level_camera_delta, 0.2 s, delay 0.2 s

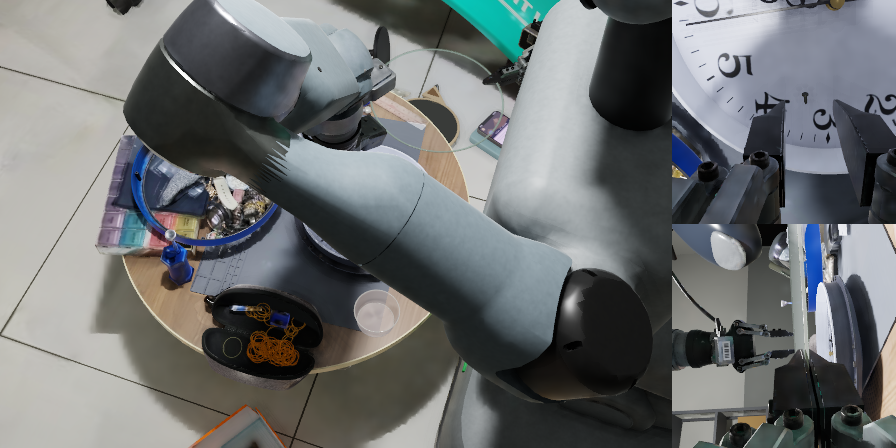R 256 927 809, -93 -1 -38, -1 100 -1, 2. L 2 932 581, 2 100 2, 65 0 -76, 24. Camera 1016, 0 87 50, 100 0 0

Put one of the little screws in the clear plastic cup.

R514500516500503499498 L492527495498500501491
